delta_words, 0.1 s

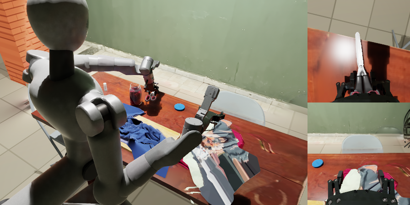R 245 652 826, 47 30 83, 87 1 -50, 70. L -11 860 1275, 12 92 37, 96 -1 -28, 31. Camera 891, 0 59 81, 100 0 0

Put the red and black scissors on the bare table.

L up 13 away 4 tipaway 0 close 31
